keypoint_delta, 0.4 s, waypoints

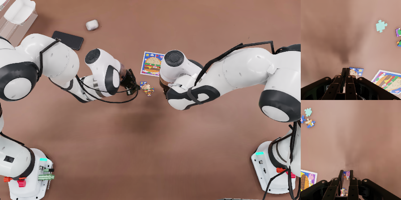R 73 1264 510, -1 100 5, 9 5 -99, 17. L -60 1270 528, 43 90 2, -8 2 100, 0. Camera 1302, 0 94 34, 100 0 0

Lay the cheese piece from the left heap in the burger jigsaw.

R438515496503501496502501505 L501502492499500505499500496
